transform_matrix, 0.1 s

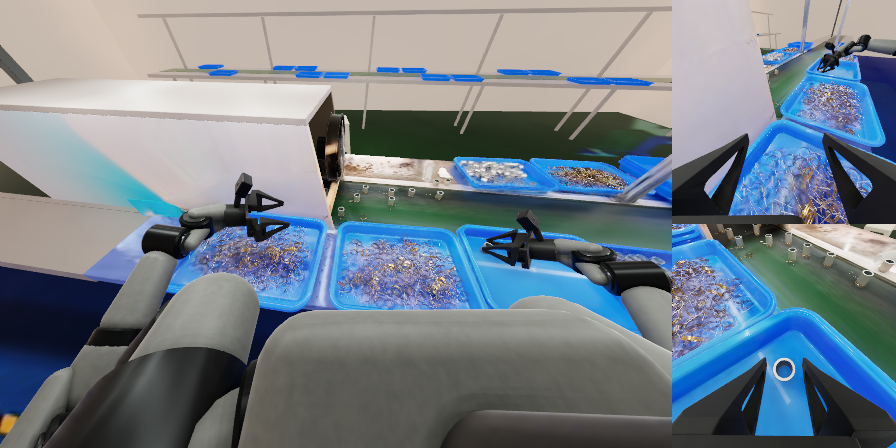R 410 -411 39, 56 60 -58, 72 -69 -2, 43. L 439 204 148, 33 -91 -26, -94 -34 0, 89. Base. Camera 62 57 501, 69 0 -72, 0 -100 0
right matrix: 0.410 0.721 0.559 0.410 0.406 -0.693 0.595 -0.411 0.816 -0.017 -0.577 0.039; gripper: 0.043
left matrix: 0.087 -0.940 0.329 0.439 -0.248 -0.340 -0.907 0.204 0.965 -0.003 -0.263 0.148; gripper: 0.089
base: 0.000 0.000 0.000

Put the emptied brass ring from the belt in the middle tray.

right matrix: 0.405 0.724 0.558 0.412 0.413 -0.690 0.594 -0.410 0.815 -0.010 -0.579 0.061; gripper: 0.045
left matrix: 0.086 -0.940 0.329 0.439 -0.248 -0.340 -0.907 0.204 0.965 -0.004 -0.262 0.148
